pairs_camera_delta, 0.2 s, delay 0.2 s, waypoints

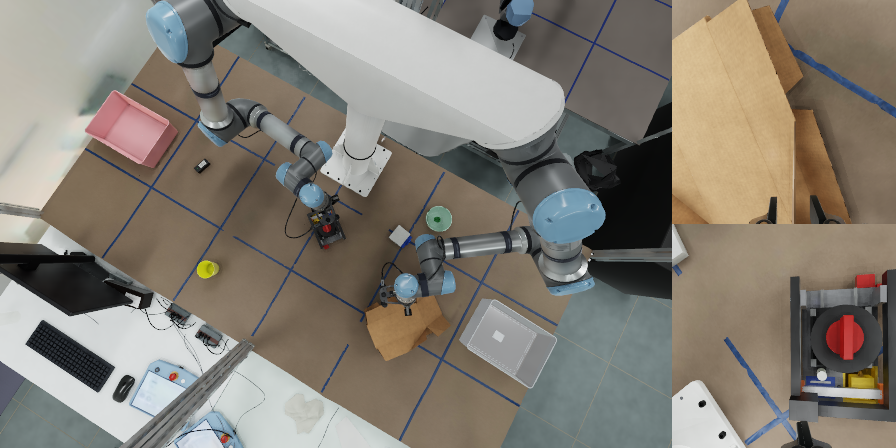R -34 -82 1254, 16 6 99, -91 39 13, 0. L 299 331 1209, 22 42 88, -1 -90 43, 32. Camera 1362, 0 -12 -99

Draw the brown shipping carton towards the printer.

R: position x=+0 y=+0 z=+0 rotation rx=+0.0 ry=-0.1 rz=-0.7 | L: position x=+0 y=+2 z=+4 rotation rx=+0.0 ry=+0.0 rz=-0.1 grip=-32
